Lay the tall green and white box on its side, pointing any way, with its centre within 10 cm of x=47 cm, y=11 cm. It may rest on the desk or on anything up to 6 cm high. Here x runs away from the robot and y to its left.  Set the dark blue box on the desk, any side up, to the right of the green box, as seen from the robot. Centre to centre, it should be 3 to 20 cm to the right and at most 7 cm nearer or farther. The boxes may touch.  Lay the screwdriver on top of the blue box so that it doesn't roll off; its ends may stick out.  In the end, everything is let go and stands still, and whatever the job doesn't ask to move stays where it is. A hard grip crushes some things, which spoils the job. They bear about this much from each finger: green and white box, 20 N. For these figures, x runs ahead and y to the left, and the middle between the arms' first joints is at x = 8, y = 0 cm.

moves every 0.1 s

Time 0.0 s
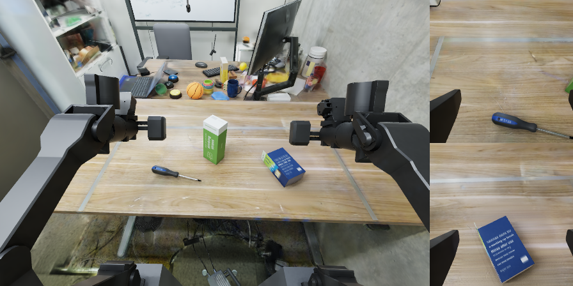C546 R571590349503565576600499497087 L443591355501565576600499500086

R500506502497499499500 L506505503501503499500
R500512504495498498500 L511510505502505499500
R500525508489495496500 L522520510504510498500
R500534510484493494500 L531526513506513498500
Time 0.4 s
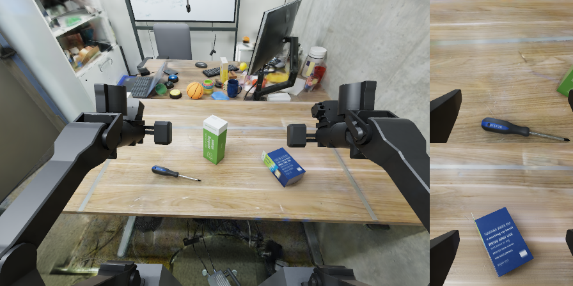C546 R571597351502573569600495501086 L450597358510562578599497490086

R500542512480491494500 L539533517507516497500
R500546514479490494500 L542536519507518497500
R499548515478489495500 L544538519508519496500
R500548514478488495500 L544537519508519496500
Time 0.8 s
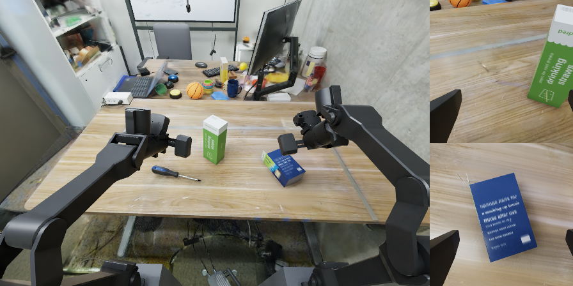C546 R571616356500590544598491518086 L467611365532552579594494465086

R500547514479488496500 L544538518508518497500
R500547515479488497500 L544538518509518497500
R500543514481489499500 L540534517508516497500
R500539512482490500500 L536531515507514497500
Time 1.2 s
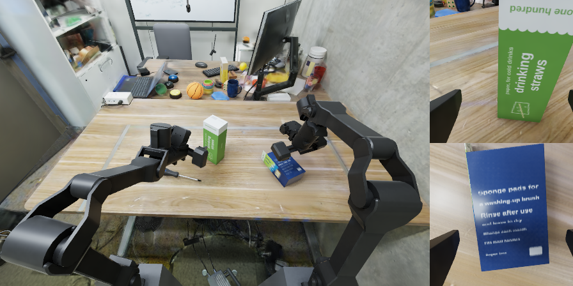C546 R571634361498599516593496535086 L485626372553542574583495444086

R500527509487492500500 L526522511505510498500
R500519506491494500500 L518517507504507499500
R500508504497497500500 L507507504502503500500
R500502502 L502502502
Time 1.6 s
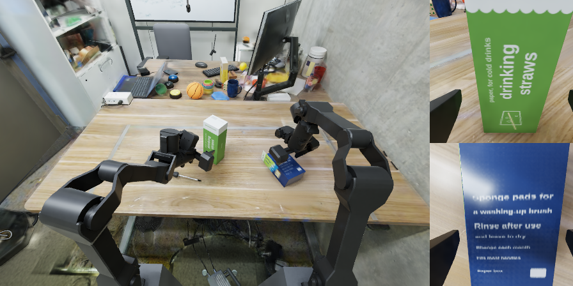C546 R571641363497600505591501542086 L491632375560538571577496437086

hold
hold
hold
R499505501 L505500506
R498511502 L511502511
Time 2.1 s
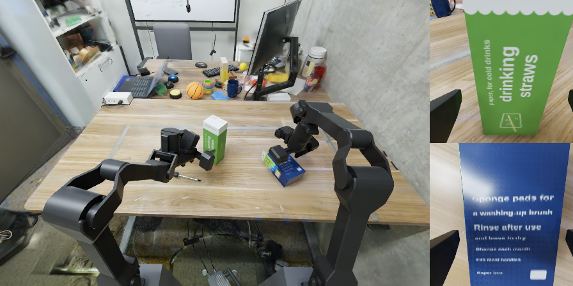C546 R571642363497600506591500542086 L493632376560538570577496436086

R499514502 L515504516
R500515501 L517506519
R500514501 L515506518
R499514501 L512507516
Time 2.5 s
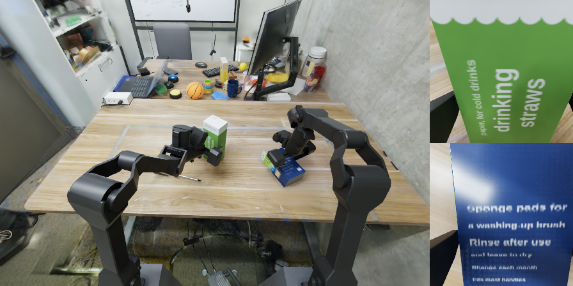C546 R570648364497600506591500542086 L499634383560538570577497436086

R500513501 L509505513
R500513501 L508505511
R499508501499500500495 L505502506501500500495
R500503500499500500495 L501501503500500500495
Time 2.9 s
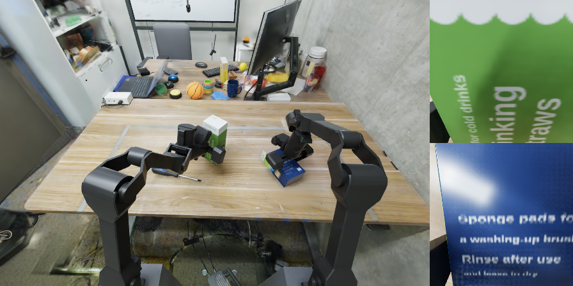C546 R570652364497600505591501542082 L502636386560538570577497436081

R500499500500500500494 L500500501500500500494
R500499500501500500494 L500500501500499499494
R500500500500500500495 L500501500500499500494
R500500501500500500494 L499501500500500500494
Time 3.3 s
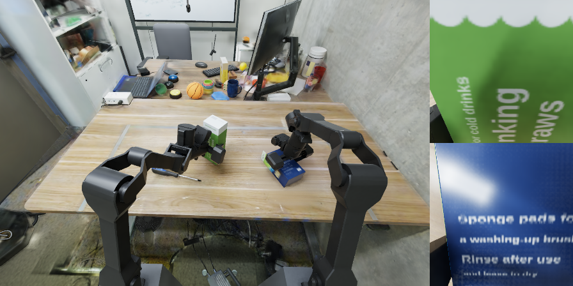C546 R570652364497600505591501542080 L502636386560538571577496437071

R500499501500500500507 L500500500500500500494
L500499500500500500494
L500500500500500500494
L500499500500500500495
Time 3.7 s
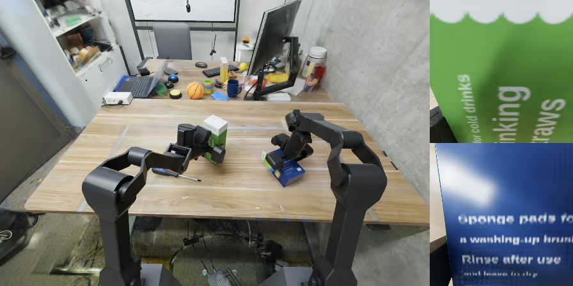C546 R570652364497600505591501542079 L501636386560538571577496437067

L500500500500500500494
L500499500500500500495
L500500500500500500495
R500491501 L500491500500500500507
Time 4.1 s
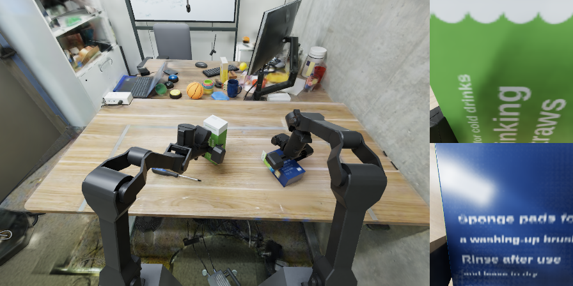C546 R570652364497600505591501542079 L501636386559538571577496437066

R500483500 L500483500
R500478501 L500477500
R500478500 L500477500
R500487500 L500486500
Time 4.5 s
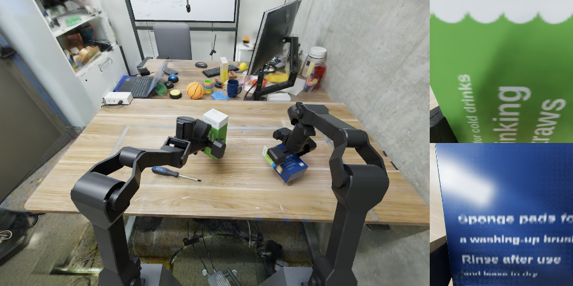C546 R570644364497600505591501542079 L502628386559538571577496437066

R500495500 L500495500
hold
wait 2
L499500497500500505500
L497502494500501509500
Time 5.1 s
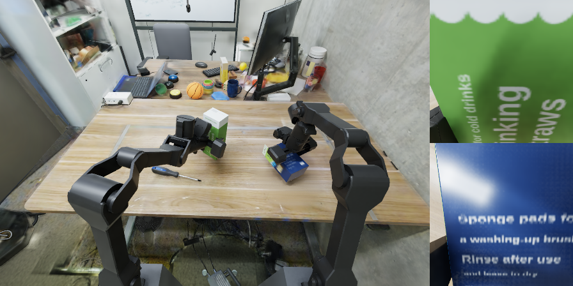C546 R570643364497600505591501542079 L501628385558541570577499437066

L494501489500503519500
L493501485500505526500
L490501481500509533500
L489502479499512536500
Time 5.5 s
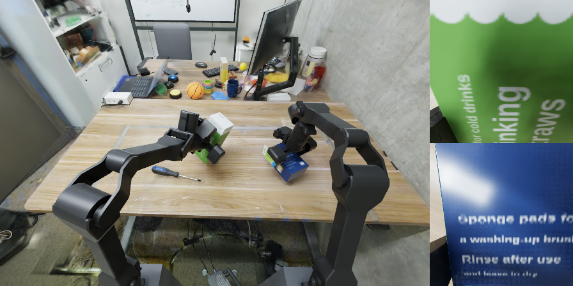C546 R570643364497600505591501542079 L498629379546561565565526429066

L490504480497515538500
L490506482496517539500
L492511486495522539500
L493516488493524539500
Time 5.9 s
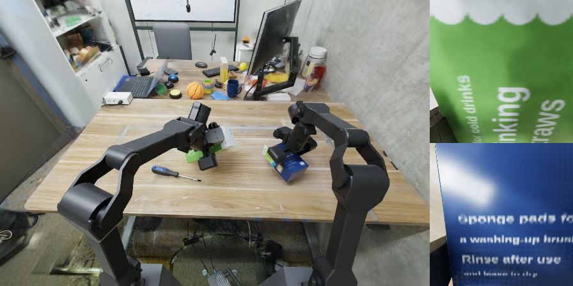C546 R570643364497600505591501542079 L494632372524583551522547414066

L494520492491527537500
L495522496490528536500
L498526499489530535500
L498527501488530534500
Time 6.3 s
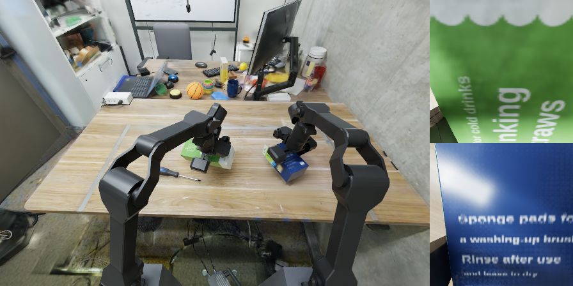C546 R570643364497600505591501542080 L492641370497594534465531412066

L499526502486530531500
L499524502485530529500
L499524501489520519500
L499524501494511510500
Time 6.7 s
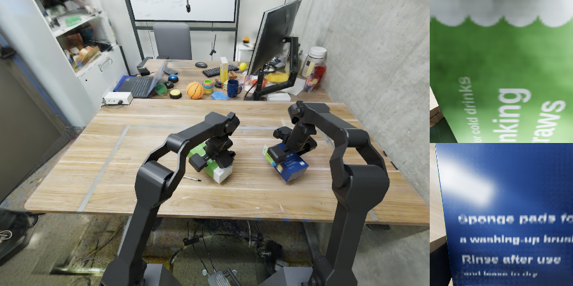C546 R570643364497600505591501542080 L491651370476594523431500427066

L500519501498504503500
L500514500
L500506500
L500502500
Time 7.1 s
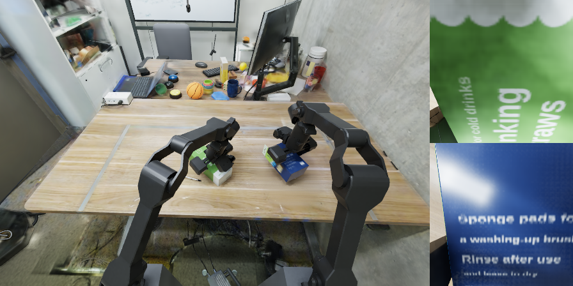C546 R570643364497600505591501542080 L491656370475594523429498429066

L500500500500500500519
L500500500500500500519
L500500500500500500510
hold
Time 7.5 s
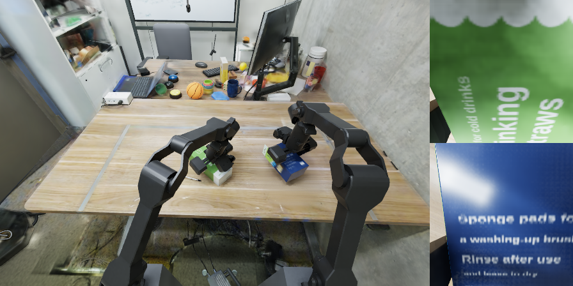C546 R570643364497600505591501542080 L491656370475594523430498429086

hold
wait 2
R492500501 L500491499
R485501502500499500500 L502482498
R470503504500498500500 L504469496
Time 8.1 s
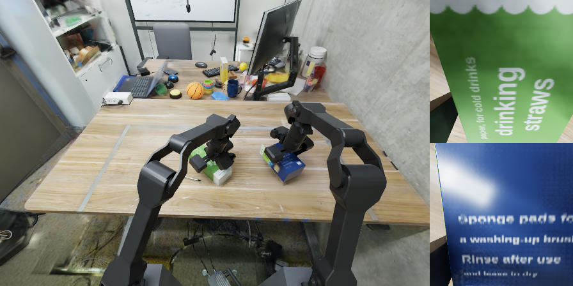C546 R566644365497600505590501543080 L492651370475594523430498429086

R458503505500497500500 L504462495
R447503507500497500500 L486465489501496497500
R442504508500497500500 L468473483502493493500
R444504507500497500500 L453478479504490490500
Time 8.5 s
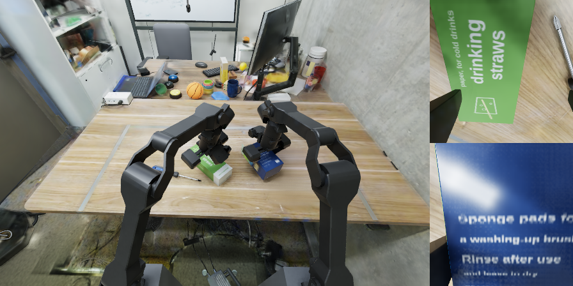C546 R545645368497600505588501547080 L484638365479595523435504424086

R446504506 L448478478505488489500
R464510505 L445478476505487489500
R480516502500499500500 L445478476506486489500
R494517501 L445478475507485489500
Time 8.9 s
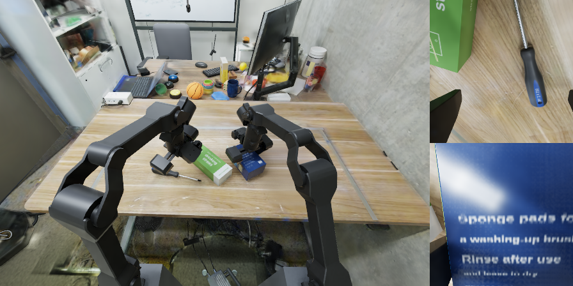C546 R532650369497600505588501548080 L462629356488595528452519414086

R498513500 L445478476507483490500
R500507500 L445478476508482491500
R500503500 L444477476508481491500
R500500500500500500514 L448480477508481492500
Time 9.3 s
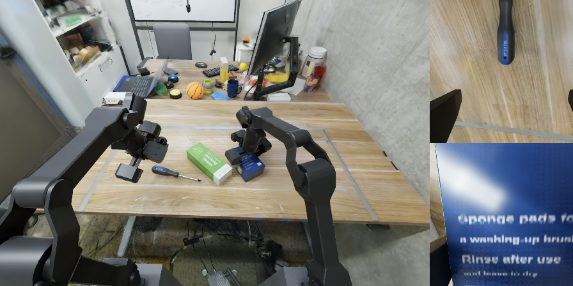C546 R532652369497600505588501548080 L439619347492593536479534408086

R500500500500500499507 L452481479508482494500
R501491499500500499505 L466487485506487496500
R501482499 L477490490505491497500
R497473498501499501500 L490496495502496499500
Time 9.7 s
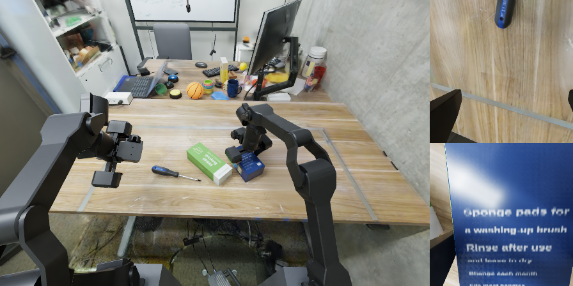C546 R532648369497600505587500548086 L426614342491590542497542409086

R493468496502497502500 L496499498
R472479494504491505500
R453493493507485508500
R441500491508482510495
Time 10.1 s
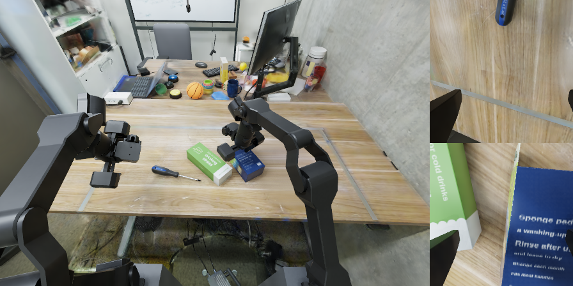C546 R519641367488599511580503560084 L426614342490590542497542409086

R440500492508481511495
R439499491508481512494
R438500491509481512494
R438500491508482512495
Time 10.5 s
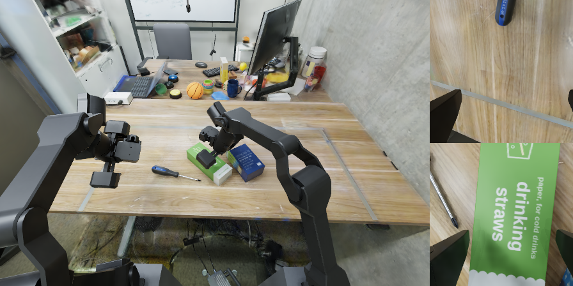C546 R494640364468593517561506579072 L426614342490590542497542409086

R439499491508482511494
R439501491508482511494
R438503490509482512495
R444509492508484511500
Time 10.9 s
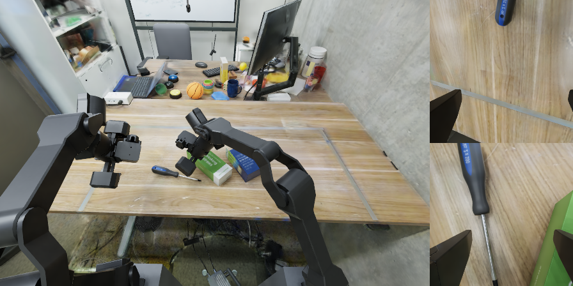C546 R470641361449585517538504592062 L426614342490590542497542409086

R450513492507485509500
R465513495504490506500
R477511496503493505500
R490506499502497502500
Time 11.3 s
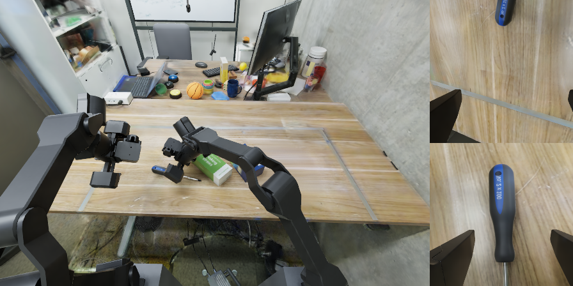C546 R457646359440579515526501597061 L426614342490590542497542409086

R497503499
hold
hold
hold
R494505500
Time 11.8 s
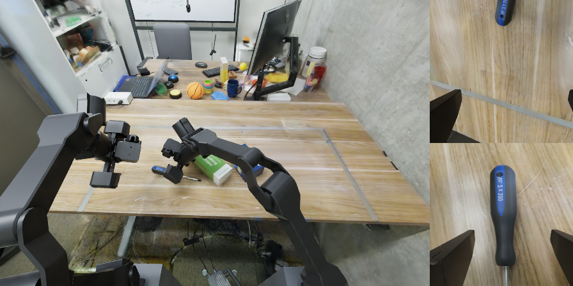C546 R456647359440579515525501597061 L426614342490590542497542409086

R489510501499499500500
R485514501
R484515501500498501500
R486514501
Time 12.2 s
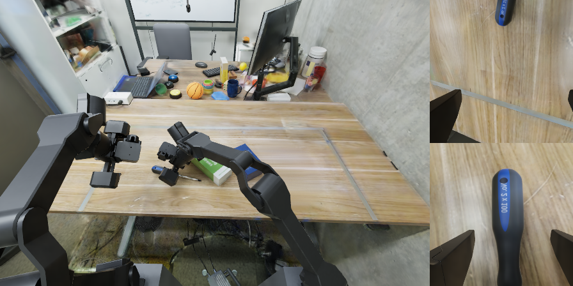C546 R451652359440579514523501597061 L426614342490590542497542409086

R487512502
R489512502
R490513502
R490512502
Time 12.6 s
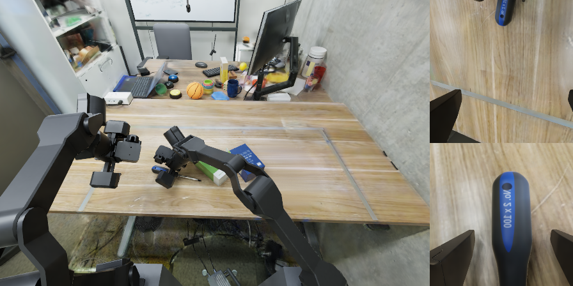C546 R446657360439578513523501597061 L426614342490590542497542409086

R491512502
R494507501500500500495
R498503500500500499495
R500503499499500499490
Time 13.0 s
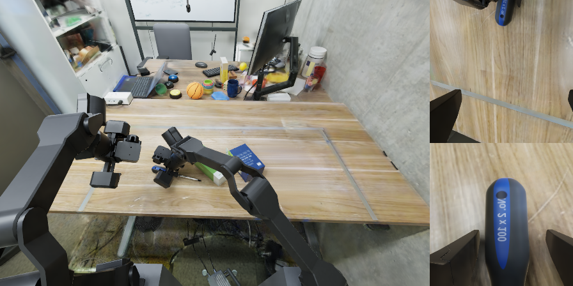C546 R445658361439578514523500597053 L426614342490590542497542409086

R500503498499500500490
R500504498499500500495
R499504497499500499490
R500503499500500499490
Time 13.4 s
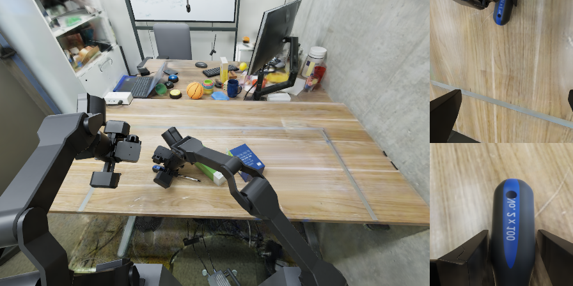C546 R445658361439578515524500597034 L426614342490590542497542409086

R500502500500500500490
R500502498499500500490
R500502500500500499490
R500502499500500499490
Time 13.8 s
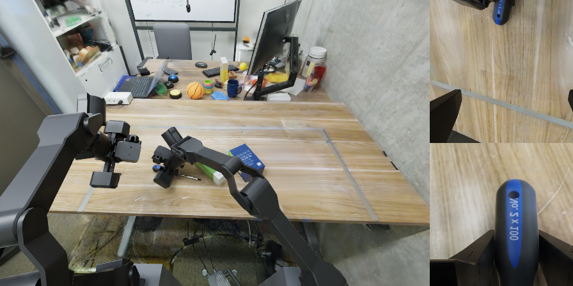C546 R445658361439578514524501597028 L426614342490590542497542409086

R500501499500500500495
R500502499499500500495
R501494500501500501495
R500483500503500503505
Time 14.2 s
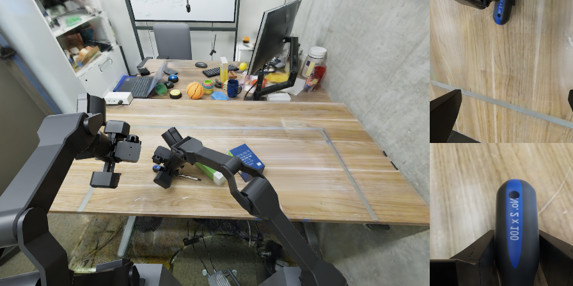C546 R445658361439578514523501597028 L426614342490590542497542409086

R500479500504500504500
R499474502505500505500
R499481502503500503500
R500492502
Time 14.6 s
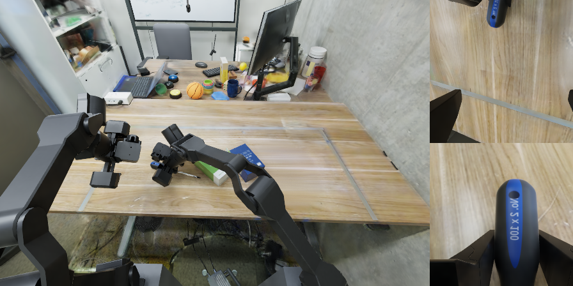C546 R444652360436575517523498597028 L426614342490590542497542409086

R500496502
R500497501
R500496501
R500496501
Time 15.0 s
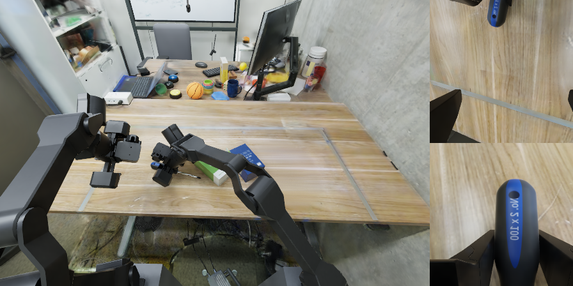C546 R444652360436575517523498597028 L426614342490590542497542409086

R499496501
R500498501
hold
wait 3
R505496501499501498500
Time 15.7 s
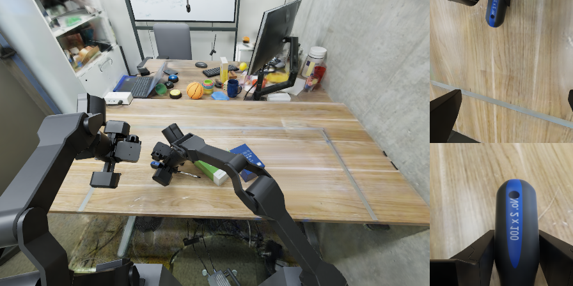C546 R445651361436575517523498597028 L426614342490590542497542409086

R511491502497503497500
R523483504494506494500
R533478505492508492500
R547477508493511493500
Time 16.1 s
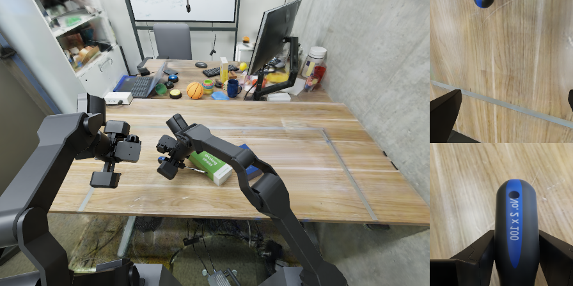C546 R455644362444581516531504595028 L426614342490590542497542409086

R555480509494513494500
R560490511497515497500
R561496510500516499500
R562500510502517501500
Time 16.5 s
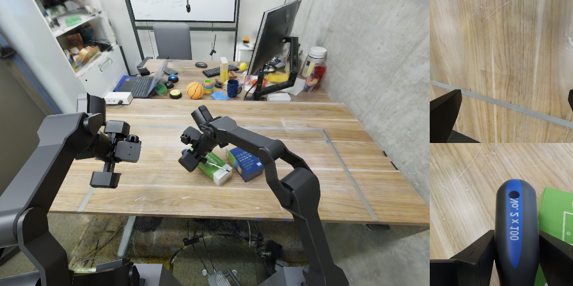C546 R479640366451584524551505586028 L426614342490590542497542409086

R562500511503517501500
R561500510503518501500
R562501510503518501500
R562501510503519501500
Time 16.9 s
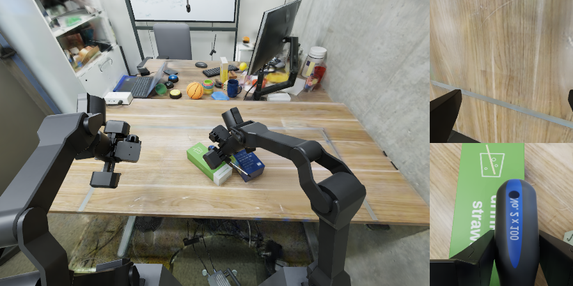C546 R504639370458582539571502571028 L426614342490590542497542409086

R562502510503519501500
R556501509503517501500
R551501509503516501500
R536500506502511501500
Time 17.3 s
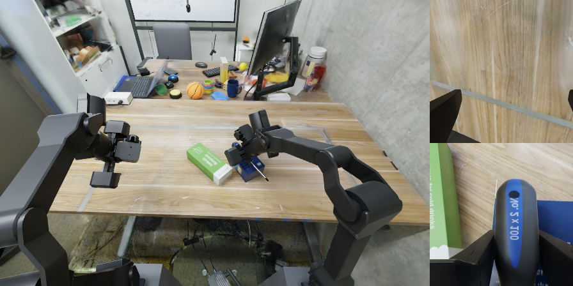C546 R526639373468579551585500553028 L426614342490590542497542409086

R525501504501508501500
R511500502501504501500
R504499501
hold
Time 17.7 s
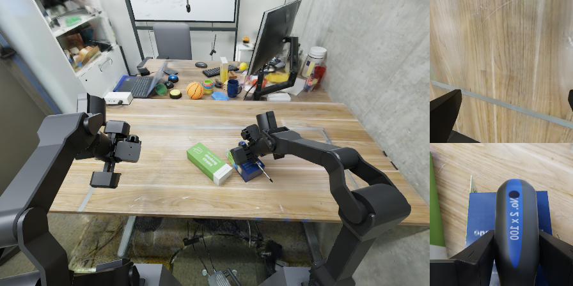C546 R530640374470579554588500548028 L426614342490590542497542409086

hold
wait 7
R499505500
R497510500500501500500
R498512499
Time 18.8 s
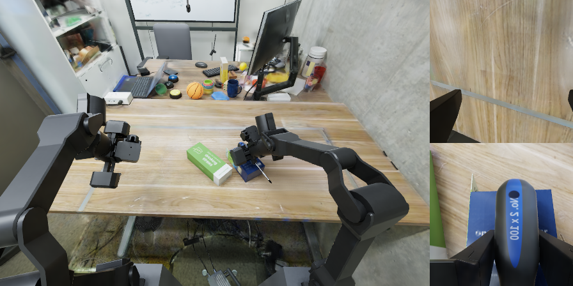C546 R529642373470578554588501548028 L426614342490590542497542409086

R499512499
R500509499
R500508499
R500504500
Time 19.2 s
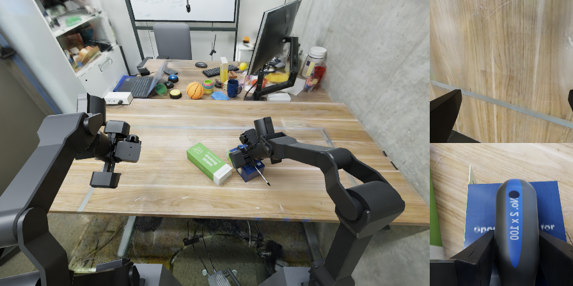C546 R529644373470578555588501547028 L426614342490590542497542409086

hold
R501501500500500499530
R500501499499500500530
R501502500499501500520
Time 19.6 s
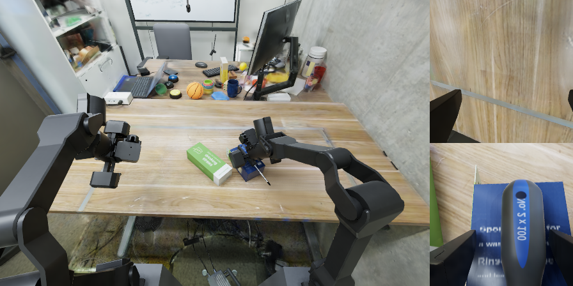C546 R529644373470578554588501548059 L426614342490590542497542409086

hold
hold
hold
R501493497
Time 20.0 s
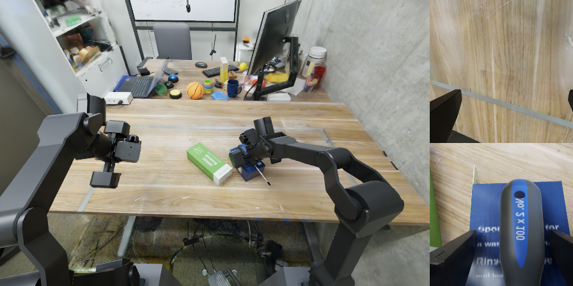C546 R529644373470579554588501547058 L426614342490590542497542409086

R503485494
R504475491
R505469490
R507462487
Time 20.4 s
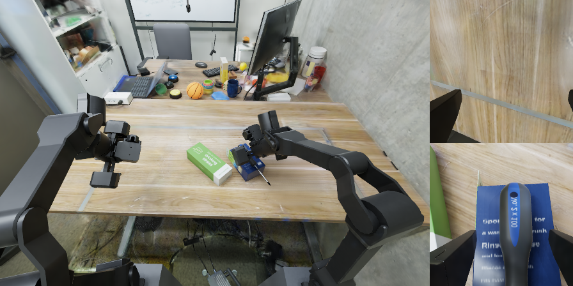C546 R531635370471579554589501546058 L426614342490590542497542409086

R508457485
R507464488
R505475492
R502488496
